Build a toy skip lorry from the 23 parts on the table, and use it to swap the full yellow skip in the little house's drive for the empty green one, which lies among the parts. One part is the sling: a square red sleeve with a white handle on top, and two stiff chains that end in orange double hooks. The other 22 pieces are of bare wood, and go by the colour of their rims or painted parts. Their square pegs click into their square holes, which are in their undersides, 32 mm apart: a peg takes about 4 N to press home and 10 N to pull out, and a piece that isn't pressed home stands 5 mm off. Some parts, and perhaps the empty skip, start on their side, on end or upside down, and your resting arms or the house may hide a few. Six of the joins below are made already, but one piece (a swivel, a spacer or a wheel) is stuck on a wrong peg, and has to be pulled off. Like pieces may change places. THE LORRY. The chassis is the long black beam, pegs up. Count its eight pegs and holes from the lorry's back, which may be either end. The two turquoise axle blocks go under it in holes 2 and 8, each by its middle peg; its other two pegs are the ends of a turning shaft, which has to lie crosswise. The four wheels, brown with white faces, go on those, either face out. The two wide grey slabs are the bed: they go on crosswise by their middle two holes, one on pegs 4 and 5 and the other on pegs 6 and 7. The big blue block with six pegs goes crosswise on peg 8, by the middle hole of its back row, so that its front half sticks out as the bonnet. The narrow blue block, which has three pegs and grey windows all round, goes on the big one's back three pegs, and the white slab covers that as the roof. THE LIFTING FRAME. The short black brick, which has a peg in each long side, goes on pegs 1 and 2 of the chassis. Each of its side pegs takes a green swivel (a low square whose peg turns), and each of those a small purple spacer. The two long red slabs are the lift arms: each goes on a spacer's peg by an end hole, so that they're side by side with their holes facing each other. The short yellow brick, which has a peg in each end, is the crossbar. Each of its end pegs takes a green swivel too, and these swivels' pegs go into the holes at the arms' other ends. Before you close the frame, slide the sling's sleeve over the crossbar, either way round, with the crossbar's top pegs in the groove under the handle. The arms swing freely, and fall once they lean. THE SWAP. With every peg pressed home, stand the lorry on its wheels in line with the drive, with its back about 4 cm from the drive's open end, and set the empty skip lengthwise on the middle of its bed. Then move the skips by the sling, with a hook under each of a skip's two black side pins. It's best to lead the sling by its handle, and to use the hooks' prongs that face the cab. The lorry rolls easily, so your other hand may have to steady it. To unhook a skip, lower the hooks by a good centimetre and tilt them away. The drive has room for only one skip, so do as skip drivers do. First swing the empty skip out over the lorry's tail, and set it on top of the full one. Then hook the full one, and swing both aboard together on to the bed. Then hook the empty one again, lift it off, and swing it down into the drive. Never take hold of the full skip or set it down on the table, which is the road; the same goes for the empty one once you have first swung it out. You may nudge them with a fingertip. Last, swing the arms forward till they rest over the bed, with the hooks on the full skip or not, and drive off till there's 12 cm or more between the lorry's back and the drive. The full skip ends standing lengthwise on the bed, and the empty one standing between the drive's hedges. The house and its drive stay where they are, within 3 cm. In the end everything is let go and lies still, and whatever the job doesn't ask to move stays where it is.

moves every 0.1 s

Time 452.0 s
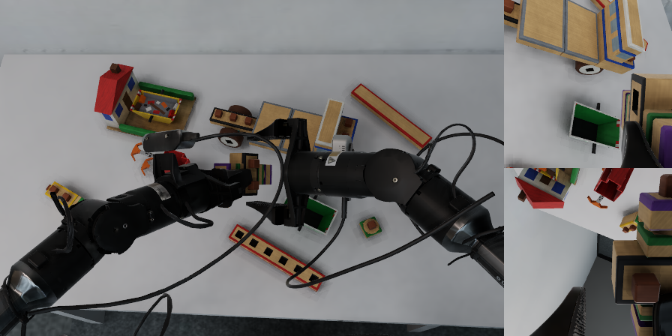C565 R494650317423556530495542409089 L488655318564558551576442471032

R534491489509496493500 L504506498499503503490
R536498491515494490500 L504510496498504505490
R536502492519493488500 L505512495497505507490
R536505493520492486500 L505513495497505508490
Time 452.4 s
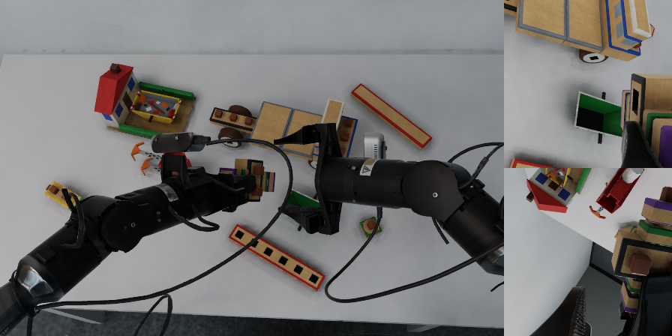C565 R505648314427559535504555416089 L490658316563563546578446468032

R535505493520492485500 L503514495497505508490
R535506493520492484500 L502514495497505508490
R535507492520492484500 L502514494497505508490
R535508492520491483500 L502513495497505508490
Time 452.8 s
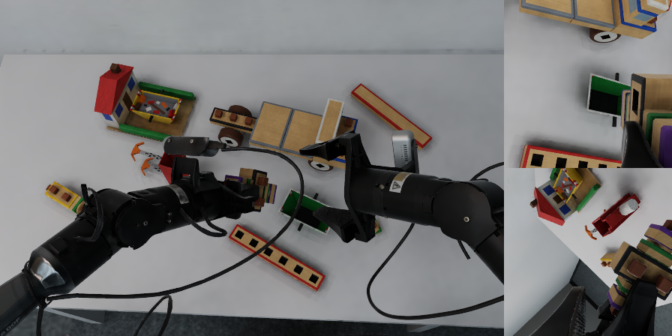C565 R515649312433562542520569430089 L490663314559570540581452465032

R534509492520491483500 L502513495497505508490
R534510491519491482500 L501513495497505508490
R534510491519492482500 L500514495497504508490
R534511491518492481500 L499514496497504508490
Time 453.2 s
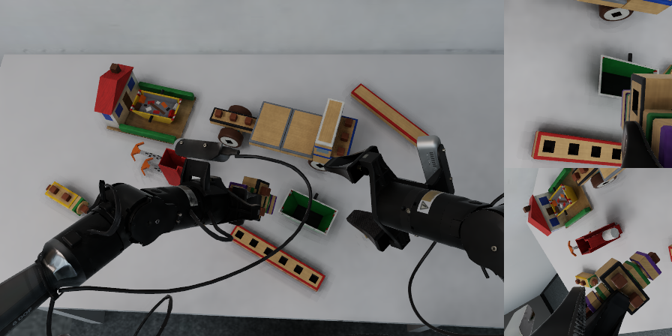C565 R526651309441564549538576447089 L490668313554577535583458463032

R533511491518492481500 L499514496497504508490
R533512491517492480500 L498513496498504509490
R532512490517492480500 L498512496498504509490
R532513490516492479500 L497512497498504509490
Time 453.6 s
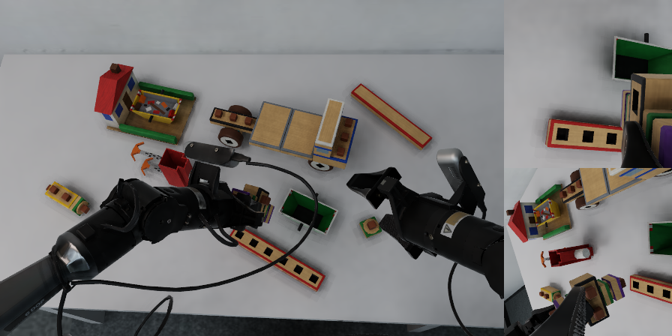C565 R535654306449566556557574465089 L490672311548583530585466459031

R532513490516492479500 L496513497498504509490
R532513490515492478500 L496513497498503509490
R531514490514492478500 L495513497498503509490
R531515490514492477500 L495512497498503510490
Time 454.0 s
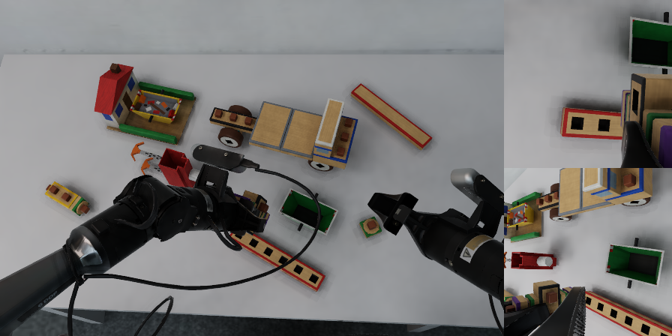C565 R545658302459566563575564481089 L489677310541588526586473457031

R530515490513492477500 L494511498498503510490
R530515490512492477500 L494511498498503510490
R530515490512492477500 L493511499499503510490
R529517489511492476500 L493511499499503510490
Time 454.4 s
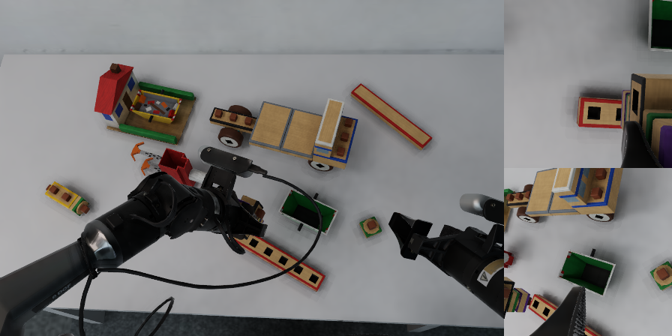C565 R554662298469566569588547495089 L487680310532592523587482454031

R528517489511492475500 L492511499499503510490
R528516490510493475500 L492510500499502510490
R527516490509493475500 L492509500499502510490
R519511493506495482500 L494506500500501507490
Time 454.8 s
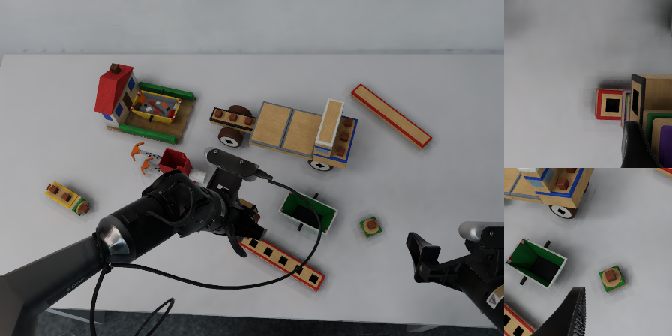C565 R562666295480565574597523505089 L485684310522595521587491451031

R517511494505496484500 L494505500500501506490
R517510495504496485500 L494505501500501506490
R517511494504496484500 L494505501500501506490
R513508496503497487500 L495504500500501505490
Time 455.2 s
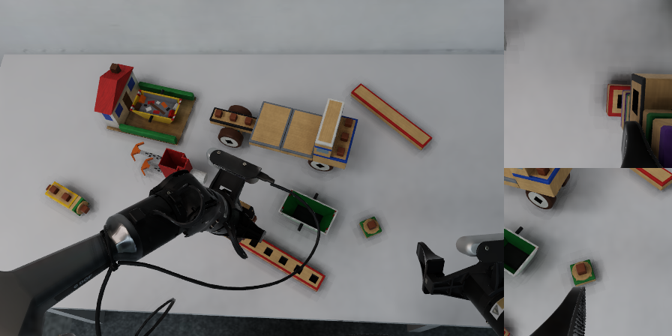C565 R566669293487564576599509510089 L483685310517596521586496450031

R510507497502498491500 L496505500500500504490
R507505498501499494500 L497507500
R506504498501499494500 L498509500
R506504498501499495500 L498510500
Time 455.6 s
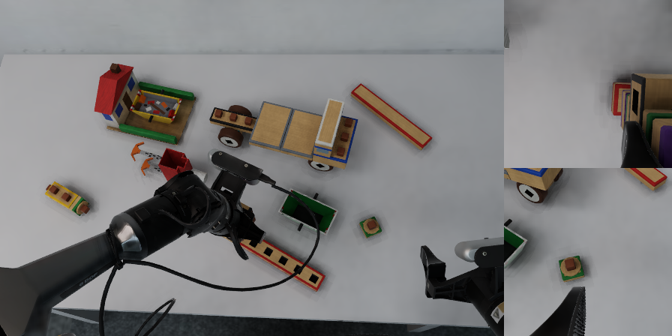C565 R568670293489564576599504511089 L483687310515597521586498450031

R506504498501499495500 L498511500500501502490
R505504498501499495500 L497510500
R504503498501499496500 L497508499
R504503499501499496500 L497505499
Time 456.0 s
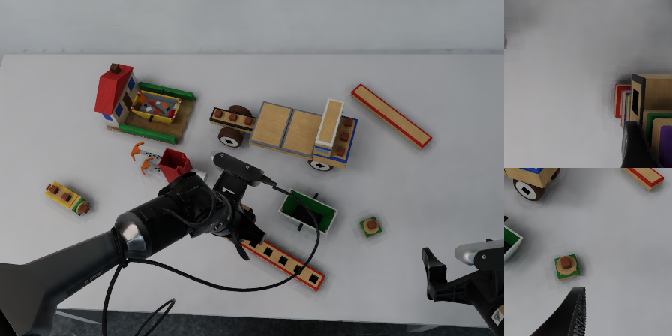C565 R568670292490563577599501511089 L483689310514597521586498449031

R503503499500499497500 L497504499
R503503499 L498504499
R503502500 L498504499
R502501500 L498503499
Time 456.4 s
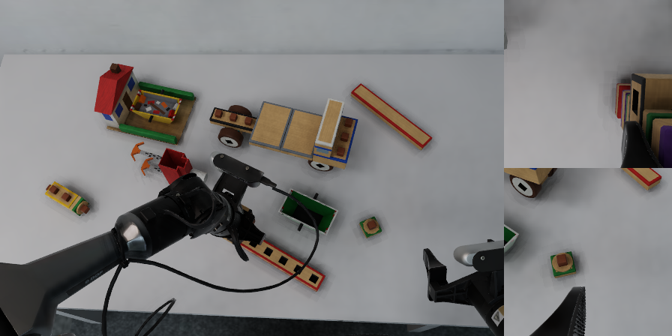C565 R569671292492564577599499512089 L483689310514597521586499449031

L499502499
hold
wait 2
L500502501
L500504502501500499490
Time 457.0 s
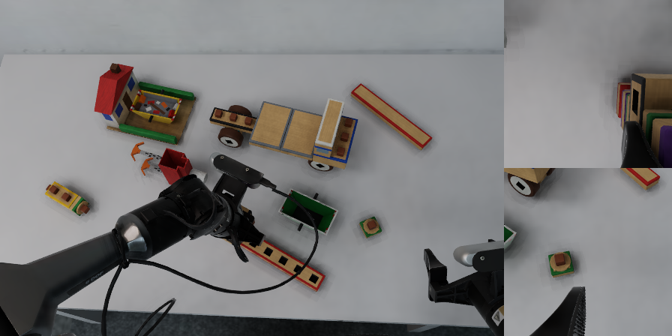C565 R569671292492564577599498512089 L483690310514597521586499449031

L500504502
L499504502
L499504502
L499504501
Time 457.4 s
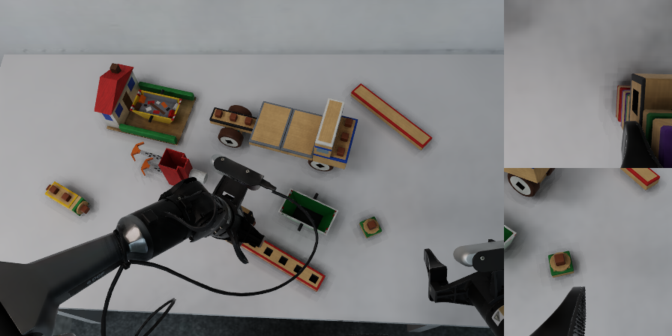C565 R569671292492564577599498512089 L483691310514597521586499448031

L499502501
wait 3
L498503500499500501490
L498505499
L497507498498500502490
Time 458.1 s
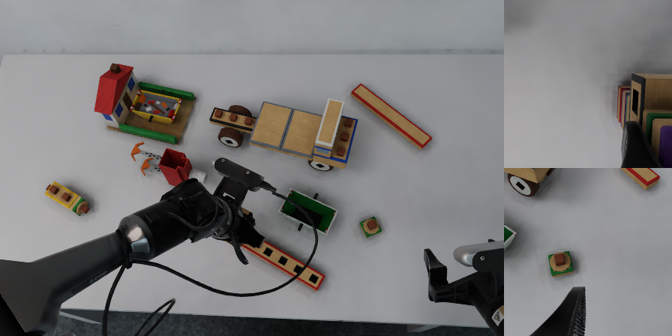C565 R569671292492564577599498512089 L483692310514597521586499448031

L496508497
L496508497498500502490
L495510496497500503490
L494512495497500503490
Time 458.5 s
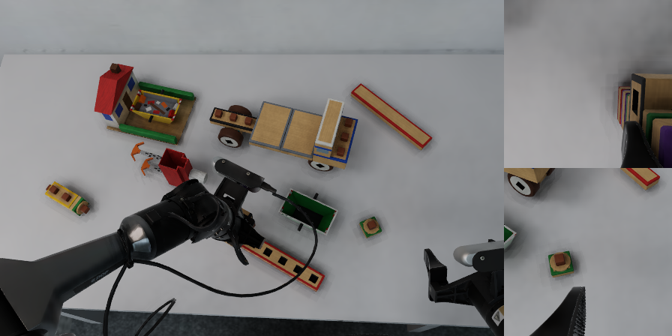C565 R569671292492564577599498512089 L483693310514597521585499448031

L494513494496500503490
L493515493496500504490
L492516492495499504490
L491517492495499505490
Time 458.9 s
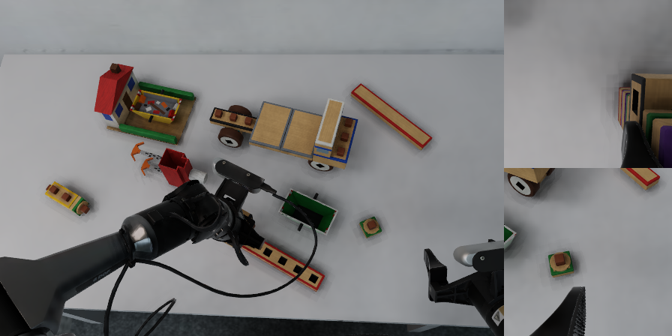C565 R569671292492564577599498512089 L483694310513597520585499448031

L490519490495500505490
L491518491495499505490
L491518491495499505490
L490518491495499505490
L490518491495500505490
L491518491495500505490
L491518491495500505490
L491518491495500505490
L491518491495500505490
L496508495497500502490
L501498500500500499490
L500499500
hold
L499500499500500500528
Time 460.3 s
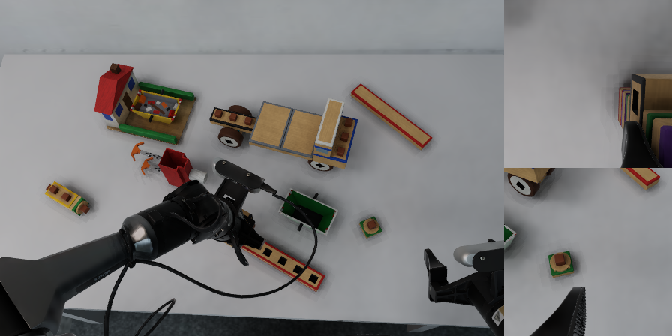C565 R569671292492564577599498512089 L483694310513597521585499448034

L499500499500500500528
L499500499500499500522
hold
hold
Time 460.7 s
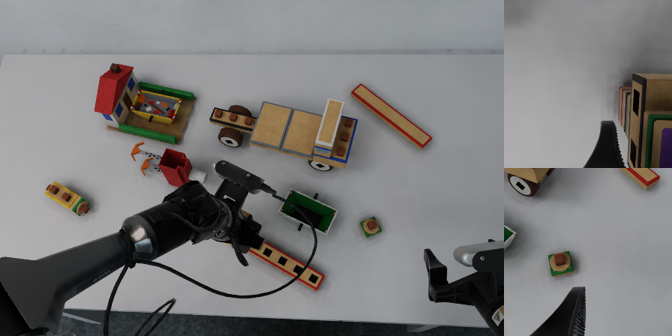C565 R569671292492564577599498512089 L482694309513597520586499448058

hold
hold
L499491499
L498483497
L497472495
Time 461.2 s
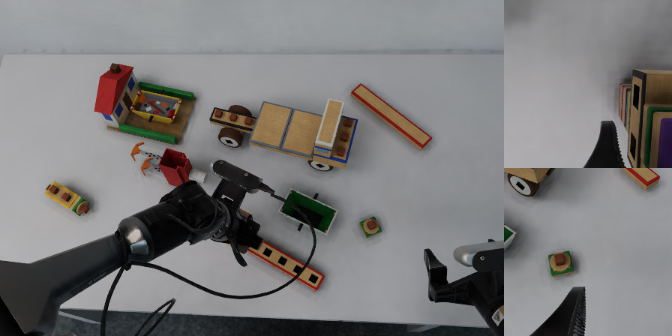C565 R569671292492564577599498512089 L482692309513597521586499449058

L497465494
R500499500 L496462494
R500498500 L494462495500499500500
R498491502499499500500 L487466506501492498500
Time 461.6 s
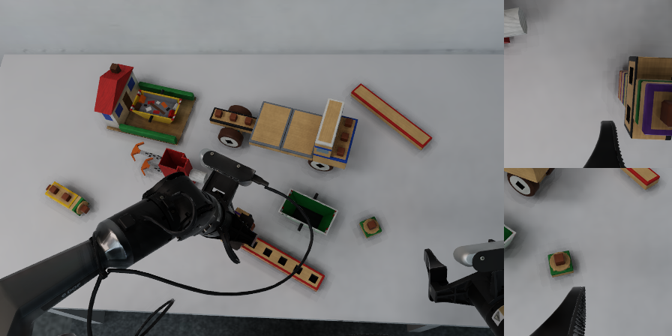C565 R569671292492564577599498512089 L479681308513597522587500450058

R495485503497498500500 L479471516503485496500
R495486504498498500500 L482480516503486496500
R493491506495497500500 L478489519502483497500
R491496508492497500500 L473495523501481498500
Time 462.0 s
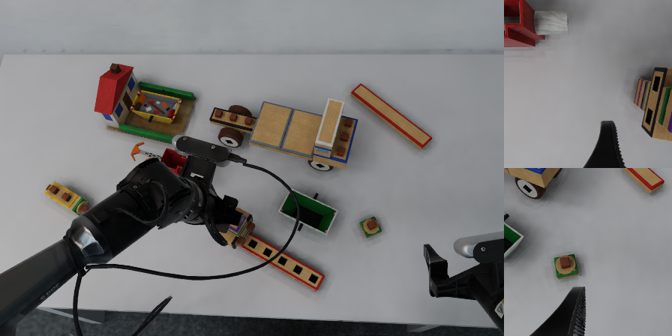C565 R568667293490567574599499515089 L473676313512596526594497466058

R493497507493498500500 L478497519501485499500
R493499508492498499500 L476500519501484500500
R492501510490497499500 L472504521501482500500
R494501508492498499500 L476504518501485500500
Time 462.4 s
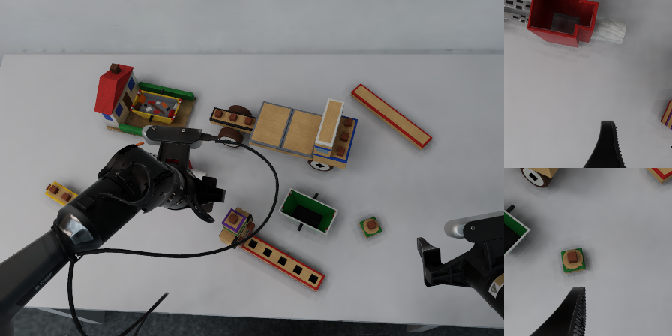C565 R566667296489574567599499517089 L464676319508596529599497485058

R492503509491497498461 L473507518500484500492
R490504511490497498461 L469511518499481500492
R491503509492498499476 L474510514499484500500
R491504510492498499494 L471511513500484500500
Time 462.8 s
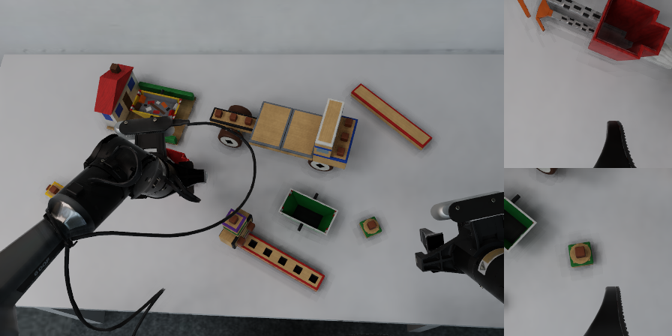C565 R563669299488580559598500520051 L456678325503596529600496504050

R490506511490497498500 L467511514500482501500
R492505509491498498500 L472509512500485501500
R490507510491498498500 L470510511499484501500
R488508511490497498500 L465511510499482500500
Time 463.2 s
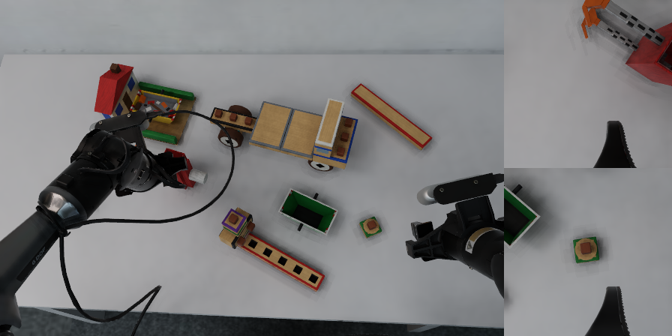C565 R560671303488586549597500523050 L446681329497595530597496523050

R490507509492498498500 L471510508499485500500
R489508509491498498500 L468510507500484500500
R487511510490497497500 L464511507500482500500
R490509509492498497500 L470510505500485500500
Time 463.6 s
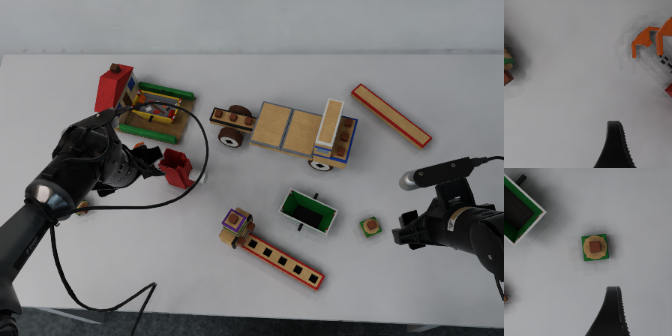C565 R557675306489591539597501525050 L435683331492595529591495542050

R489511509492498497500 L468510504499484500500
R488513510490498496500 L464511503499482500500
R489511508492498497500 L469510502499485501500
R489513508491498497500 L467511500500484501500
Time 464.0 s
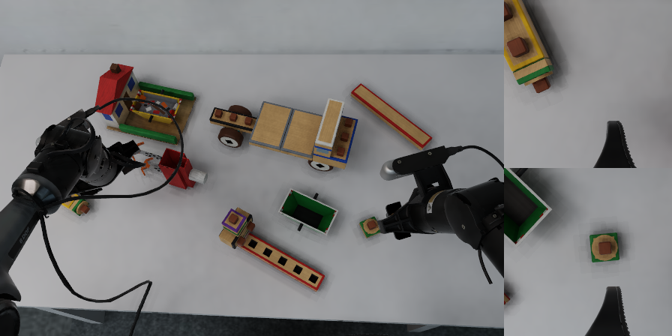C565 R554679309491595529596501528050 L425686332487596526581495558050

R487516508490497496500 L464512498500482500500
R489514507492498496500 L469510498500485500500
R488518506491498496500 L468512496499484500500
R488520506490498495500 L467515495498484500500
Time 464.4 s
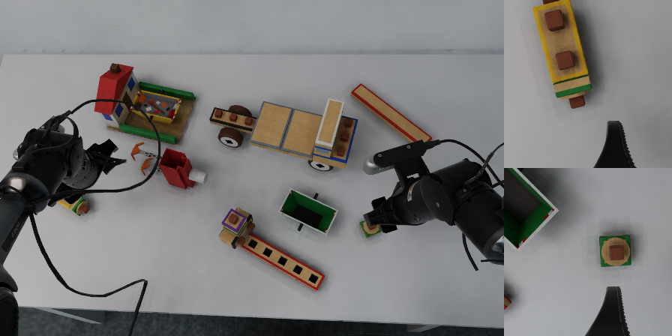C565 R550685312494598519595500530050 L414689331482595524569495572050

R489520505491498495500 L469515494498485500500
R492520502492498496500 L475516493497488500500
R494520501493498496500 L481516493497490500500
R495518500493499496500 L484516493497492500500
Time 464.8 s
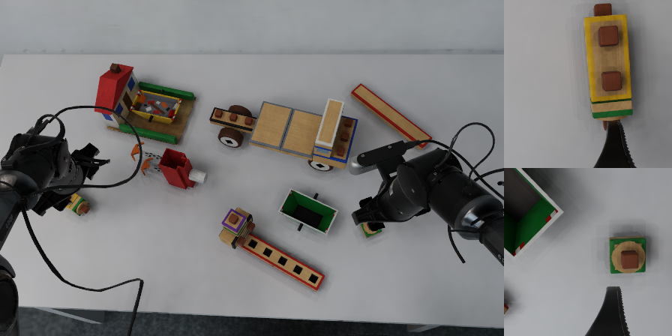C565 R548692312497600509595500532050 L406694329480596519558496581050

R495515500494499497500 L487515494497494500500
R496512500496499497500 L489513495498495500500
R496510500497499498500 L491511496498496500500
R496509500497499498500 L492509496498496500500
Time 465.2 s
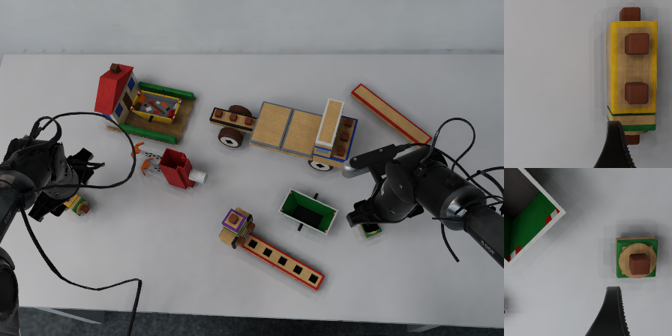C565 R547696312499600504594499533050 L403697328479596516553497585050

R496508501497499498500 L493509496498497500500
R496508501497499498500 L493509496498497500500
R497508501497499498500 L493509496498497500500
R497505500 L495507497498498500500
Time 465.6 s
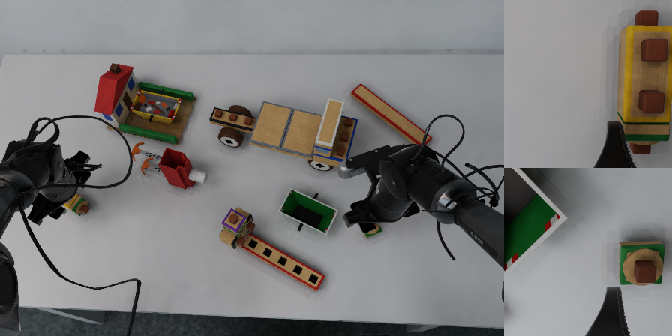C565 R547698313501600501594499533050 L401699327479597515550498586050

R497502500 L497505498
R498501500 L498503498
L498503498
R498500501 L498503498
L498502499
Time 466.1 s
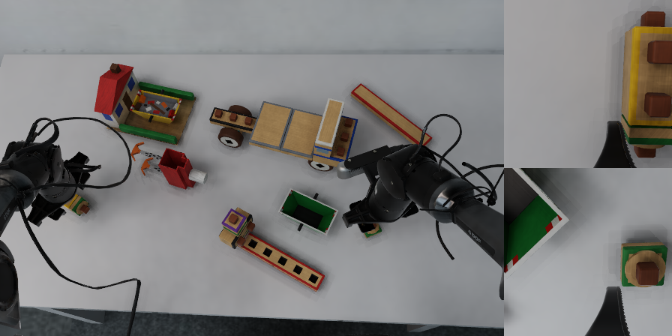C565 R546699313501600501594499534050 L401700327479597514550499587050

hold
hold
hold
hold
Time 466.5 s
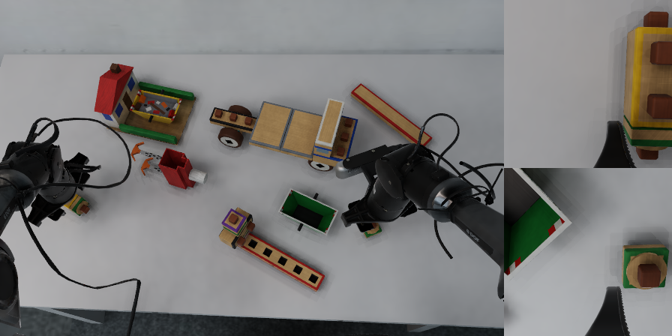C565 R546699313501600501594499534050 L401700327479597513550499587050

hold
R500510499500499500500 L498508503
R500517498 L496515504
R501521497500497500500 L495518506
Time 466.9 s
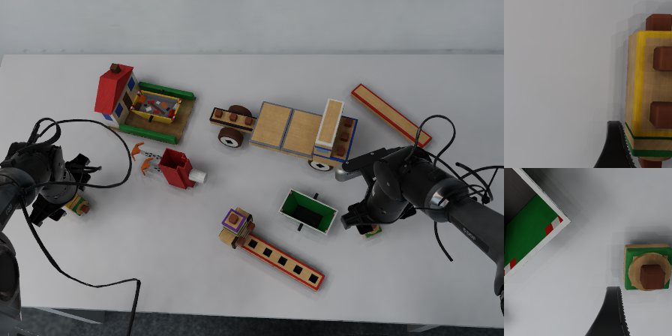C565 R546702312502600499594498534050 L400703327478597513550500587050

R501516499 L496513504
R500513500 L497511502
R500512501 L498510501
R500512500 L498510501
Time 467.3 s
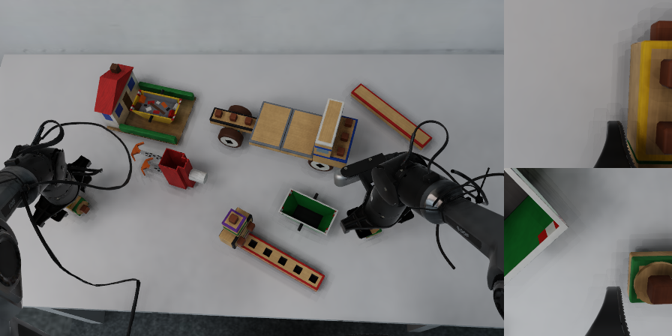C565 R546706312502600499594498535050 L399707328478597513550500586050

R500509500 L499507501
R500509500 L499507501
R500510500 L499508501
R500511500 L499509500
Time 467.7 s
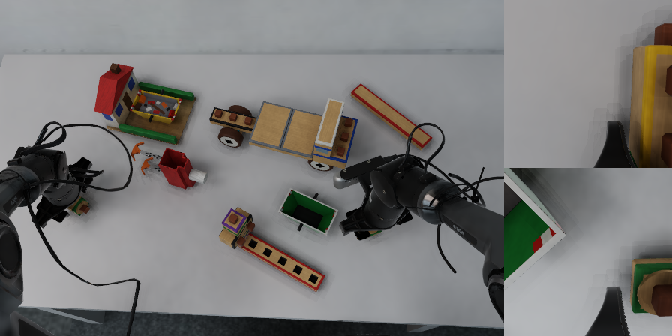C565 R546708312502600499594498535050 L398709329478597513550500586050

R500511500 L499508500
R500508500501499501460 L499505500501500500460
R500505500501499501460 L500503500501500500460
R500503500501499500466 L500502500501500500466
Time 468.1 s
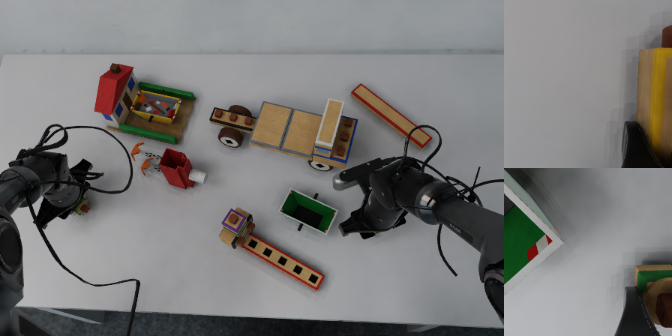C565 R546710312502600499594498535030 L398711329478597513550499586031

R500503500501499500471 L501501500501499500470
R500503500501499501471 L501501500501499500470
R500503500501499501471 L501501500501500500470
R500503500
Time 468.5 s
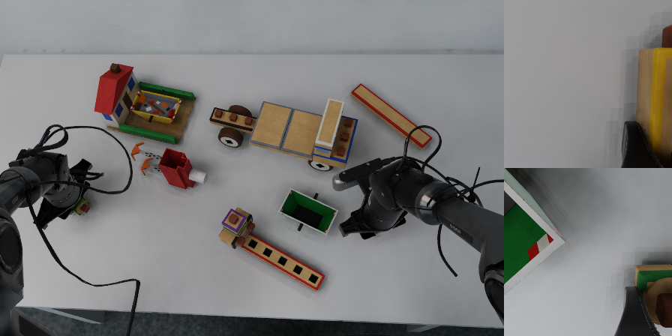C565 R546710312502600500593498536030 L398711329478597514550499587031

R500502500
R501502500
R501502500
R500502500
R500502500
R500502500
R500502500
R501493500 L500493500
R501483500 L500484500500500500490
R495470502503499503490 L503468505503504501490
R488459506505499506490 L506454512507508503490
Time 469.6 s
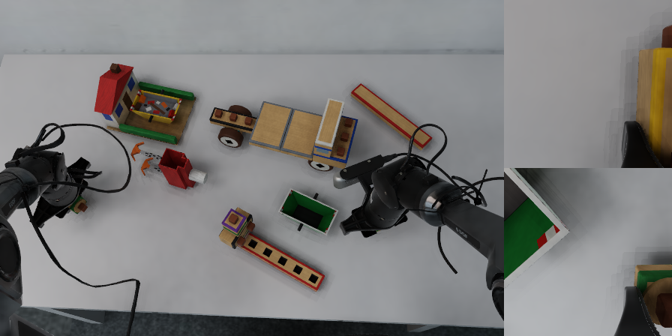C565 R546705313501600502593499537030 L398706329477596515552499585031

R481452508508498509490 L512442518511513505490
R477449507510497512490 L516437520514516506490
R475453503509496513490 L520441517513518507490
R475457501508495513490 L522447514512520507490
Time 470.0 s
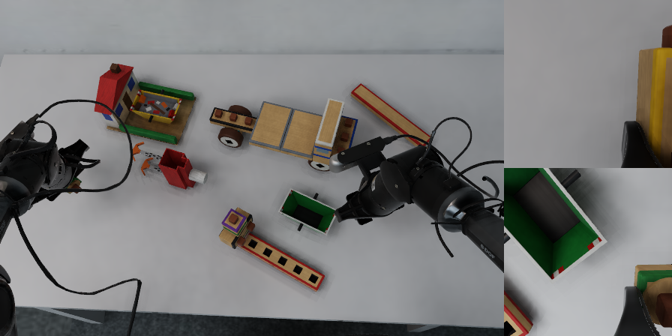C565 R539691316489599513592505540030 L402689334476592532567492574031

R475463498507494512490 L525455510510521507490
R475467497506494512490 L525459508509522508490
R475470495505494512490 L526464506508522508490
R475470495505494512490 L527467503508522508490
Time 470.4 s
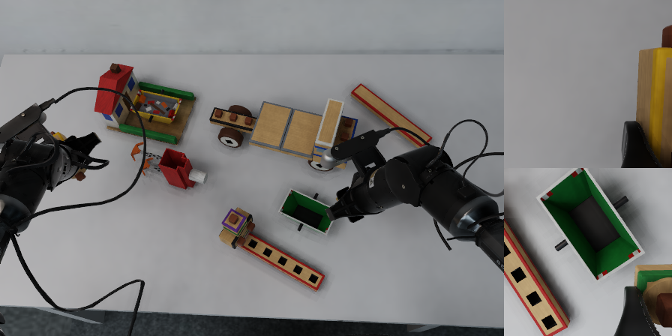C565 R532682315477596518588513546030 L410677337478586546583491555031

R475471495505494512490 L527471501507523508490
R475471495505494512490 L528472500507523509490
R475471495505493512490 L528473500508523509490
R475471495506493512490 L528473499509523509490
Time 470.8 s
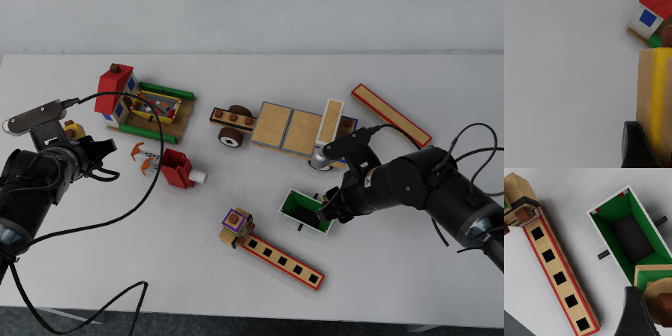C565 R524676313465592519583521552030 L419670336484581556595497532031

R476470495506493512490 L528473498509523509490
R476469495506494512490 L528473497509523509490
R476467495507494513490 L528473496509522509490
R476466494507494513490 L527473494510522510490
